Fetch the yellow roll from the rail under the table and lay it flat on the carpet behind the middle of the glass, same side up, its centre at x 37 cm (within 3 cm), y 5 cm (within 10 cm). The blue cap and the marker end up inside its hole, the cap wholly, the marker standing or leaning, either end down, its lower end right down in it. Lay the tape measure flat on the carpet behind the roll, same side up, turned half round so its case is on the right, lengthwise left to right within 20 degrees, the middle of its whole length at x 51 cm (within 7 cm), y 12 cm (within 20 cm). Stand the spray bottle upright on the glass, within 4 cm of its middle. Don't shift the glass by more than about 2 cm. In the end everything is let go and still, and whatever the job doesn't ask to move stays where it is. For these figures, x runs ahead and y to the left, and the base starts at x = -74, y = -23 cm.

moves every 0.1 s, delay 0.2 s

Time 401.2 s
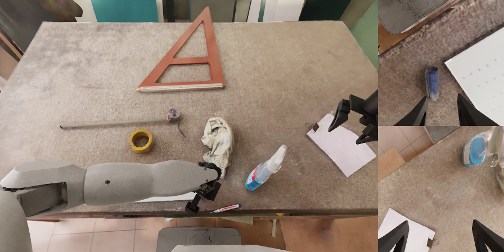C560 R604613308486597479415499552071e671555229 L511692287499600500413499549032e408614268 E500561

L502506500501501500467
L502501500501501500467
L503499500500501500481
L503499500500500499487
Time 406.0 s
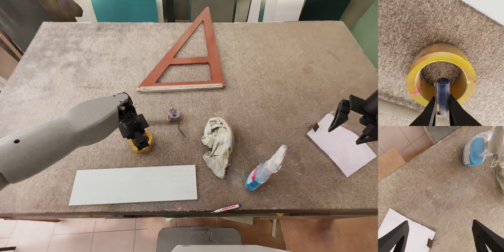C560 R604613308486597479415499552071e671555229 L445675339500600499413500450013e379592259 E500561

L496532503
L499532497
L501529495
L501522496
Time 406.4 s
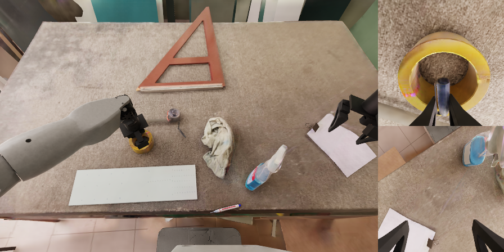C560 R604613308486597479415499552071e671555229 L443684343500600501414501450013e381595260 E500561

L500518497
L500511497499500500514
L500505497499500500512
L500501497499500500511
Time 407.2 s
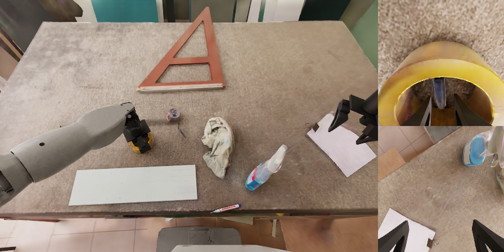C560 R604613308486597479415499552071e671555229 L444693343500600500413500450024e384598261 E500561

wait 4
L500485500
L500472500
L502454501
L496440506
L504438499501495498506
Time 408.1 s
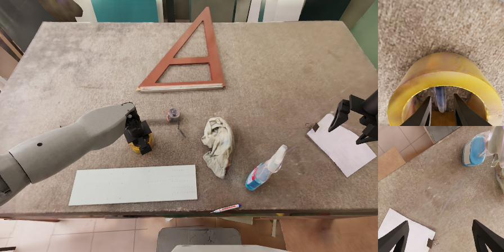C560 R604613308486597479415499552071e671555229 L446688340501600497413499451024e383597260 E500561

L514445490500492496506
L529467476498488493500
L536486467496486491500
L541498461495485490500
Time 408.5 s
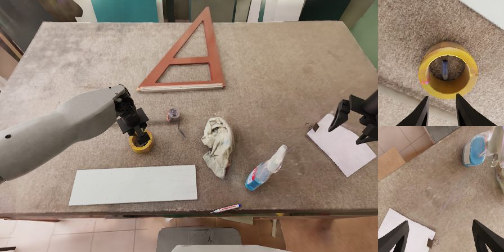C560 R604613308486597479415499552071e671555229 L449666339505600498418503443029e378590259 E500561

L540501460495485490500
L540500462495484490500e501515483
L539498464496484490500e501515482
L541500462495484490500
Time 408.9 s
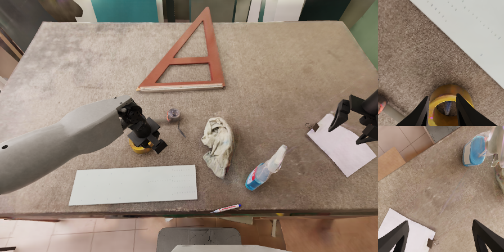C560 R604613308486597479415499552071e671555229 L463665326517598494430508429030e377592255 E500561

L541502458494485490500
L541500461495485490500
L542498463495484490500
L542499462495484490500
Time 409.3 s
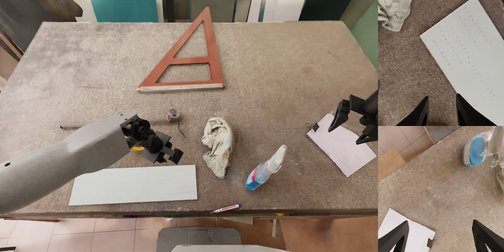C560 R604613308486597479415499552071e671555229 L480664311534594494453512413030e377598247 E500561

L542500461495485490500
L542499460495485490500
L542499460494485489500
L543499459494485489500
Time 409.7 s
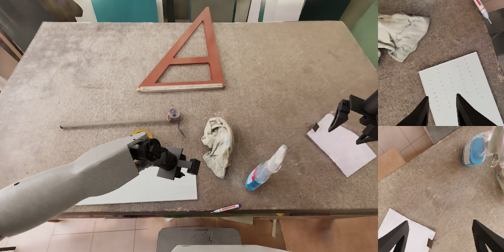C560 R604613308486597479415499552071e671555229 L494664299545589498473512404030e379604241 E500561

L543500459494484490500e522533459
L544499458494484489500e526535453
L547498457494482488500e531536447
L547509456494482488500e534535441
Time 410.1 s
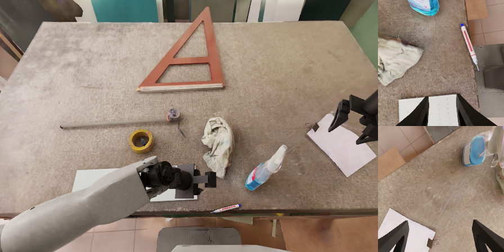C560 R604613308486597479415499552071e671555229 L511664285558582505497508400030e385616228 E500561

L547520455493483488500e538534436
L535529466494487491500e531525448
L523535476496491494500e523517462
L511526486497496498500e513508479
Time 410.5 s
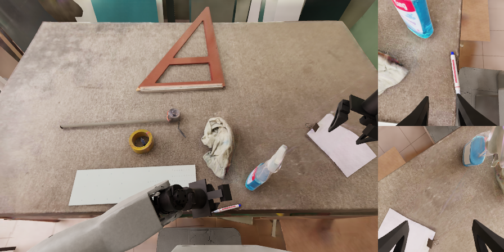C560 R604613308486597479415499552071e671555229 L522665276565575511513504401030e393624215 E500561

L502509496
L497497506
L498496506
L499498503
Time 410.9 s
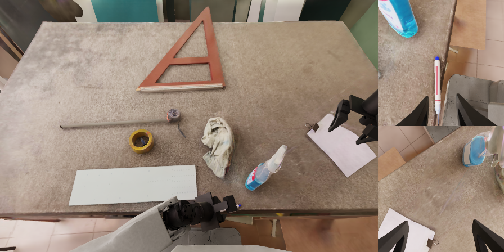C560 R604613308486597479415499552071e671555229 L529675268568573511520497402030e399629205 E500561

L499498502
L499499502
hold
hold
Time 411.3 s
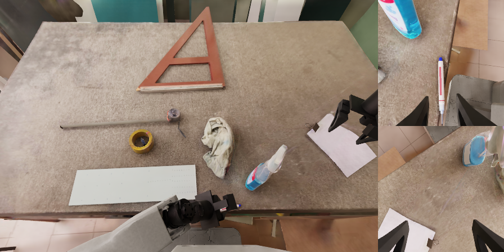C560 R604613308486597479415499552071e671555229 L528674269568572513520498402030e399629206 E500561

L504509502498500500500
L509520504497500500500
L513533506496500499500
L520536505496501498500
L515532503497501499500
L510524502
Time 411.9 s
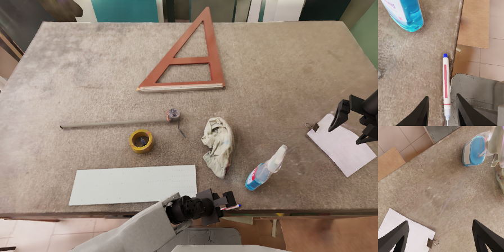C560 R604613308486597479415499552071e671555229 L530683272567573511521496402030e402631207 E500561

L505510501
L503503499
hold
hold
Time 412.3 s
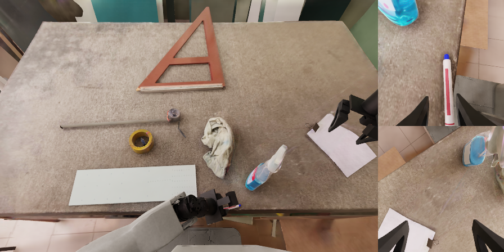C560 R604613308486597479415499552071e671555229 L534691273568573510520494402030e407634208 E500561

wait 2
L503503497
L504507494499501499500
L503510495
L502511497
L501506499500500500470
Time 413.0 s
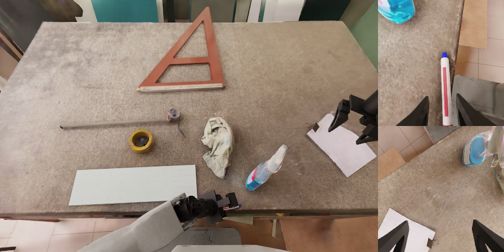C560 R604613308486597479415499552071e671555229 L534693272568573509519494402030e408635208 E500561

L501502499500500500470
L501501497499500500483
L501501497499500500491
L501501498499500500491
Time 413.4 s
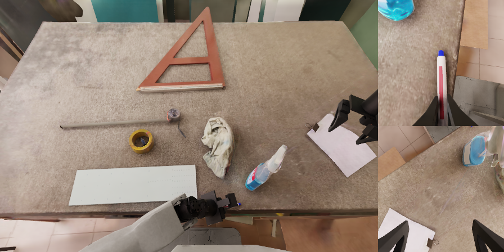C560 R604613308486597479415499552071e671555229 L534695272569572509519495402009e408635208 E500561

L501500499499500500491
hold
hold
hold
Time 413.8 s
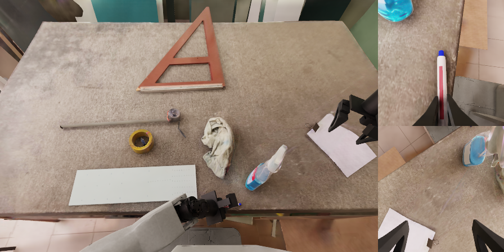C560 R604613308486597479415499552071e671555229 L535695272569572509519494402009e408635208 E500561

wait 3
L499486499
L499471500
L496452504501501501491
L492440510502502501491
L475449523503503504491
L463460536504505507491
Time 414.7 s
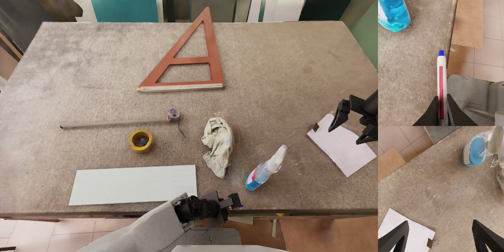C560 R604613308486597479415499552071e671555229 L534685270567574506518492402009e406634210 E500561

L452477542504506510491
L449483545504506511491
L449485544504506511491
L449486544504506511491
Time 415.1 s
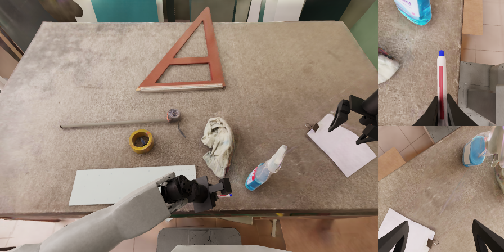C560 R604613308486597479415499552071e671555229 L520674280559581502511494401009e396626221 E500561

L449487544504506511491
L449487543504506511491
L450486544505507511491
L451485544505507511491
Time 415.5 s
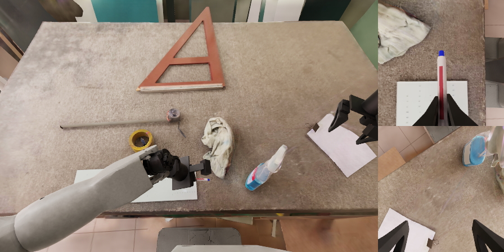C560 R604613308486597479415499552071e671555229 L501671295546589498504496400009e386615235 E500561

L451485544504507511491
L451485544504506511491
L451485543504506511491
L451485543504507511491
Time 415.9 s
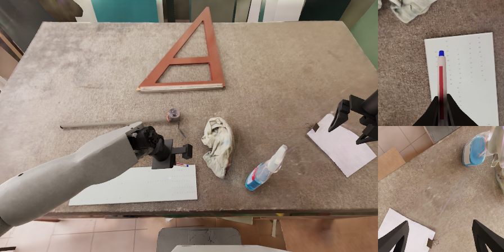C560 R604613308486597479415499552071e671555229 L482668309532595497494498400009e380604245 E500561

L451485542504507511491
L451485543504507511491
L452485542503507511491e497485512
L452485542503507511491e499487512
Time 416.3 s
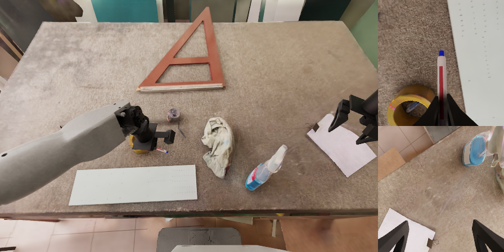C560 R604613308486597479415499552071e671555229 L462665324516599497485499401009e377595251 E500561

L456493539503507510491
L458500536503507509491
L474512524502504506491
L489522512501502503491
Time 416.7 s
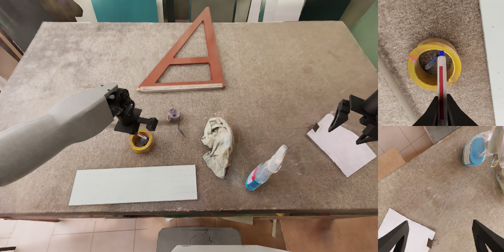C560 R604613308486597479415499552071e671555229 L443663339501600499477499403009e376591256 E500561

L503515503
L507507498
L504498500
L503496502
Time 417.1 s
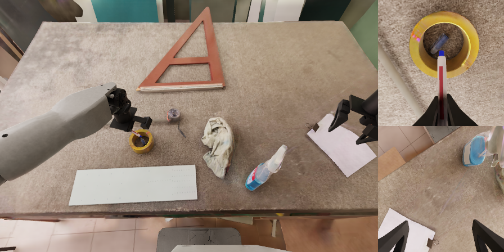C560 R604613308486597479415499552071e671555229 L437670343496600499476498403009e378592258 E500561

L503496502
L503496502
L502496501
L501497500
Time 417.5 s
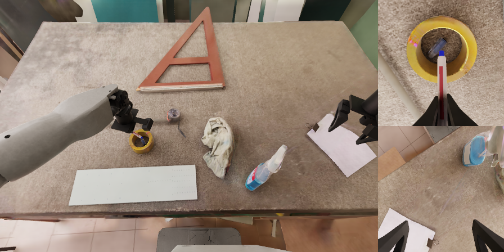C560 R604613308486597479415499552071e671555229 L438670343496600499475498403009e378592258 E500561

L501498501
hold
hold
hold
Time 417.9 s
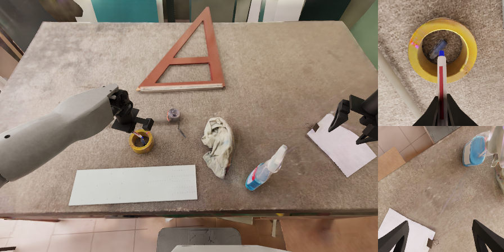C560 R604613308486597479415499552071e671555229 L438670343496600499474498403009e378592258 E500561

hold
L500511502
L501524504
L501527503
L507526498
L508521496
L505517499
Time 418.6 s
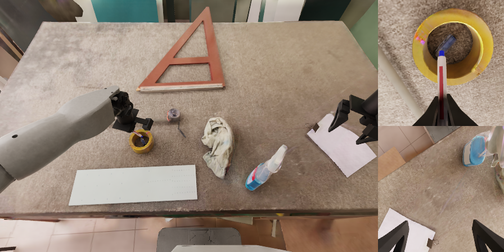C560 R604613308486597479415499552071e671555229 L437676346496600501475500403009e380594259 E500561

L504516499
L505516499
L505511497499500500516
L503506497499501499516
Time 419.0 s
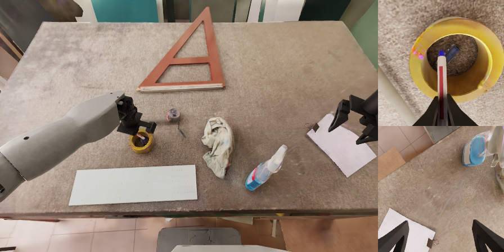C560 R604613308486597479415499552071e671555229 L439681346496600501474500403009e383597259 E500561

L501502498500500500514
L500502498
L500501497
L500501498
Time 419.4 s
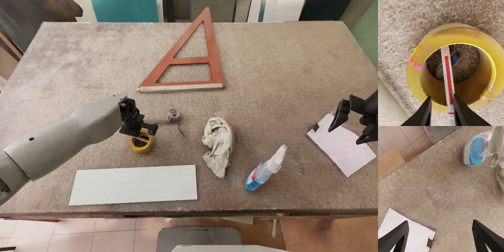C560 R604613308486597479415499552071e671555229 L440684346497600500473499404024e384598260 E500561

L500501498
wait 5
L500485500
L500471500
L500452501
L497440505
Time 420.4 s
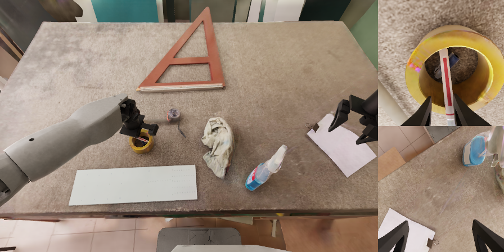C560 R604613308486597479415499552071e671555229 L441683344496600499474498404024e383598259 E500561

R488498498 L483439506501498497500
R476498496 L469447503501497495500
R460497493 L449467499499495495500
R449497493 L437483496498493495500
